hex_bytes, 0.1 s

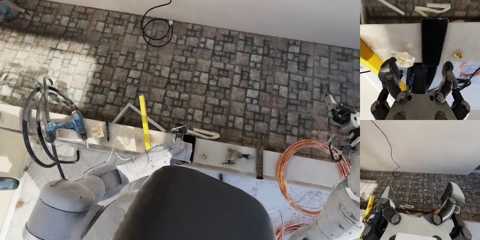R 479 566 218, 9 24 97, 100 2 -9, 120. L 4 1136 141, 3 98 17, 98 0 -17, 105. Camera 1214, 0 97 25, 100 0 0

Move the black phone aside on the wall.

80080080080080080000080382D7FB7F67F97F419C
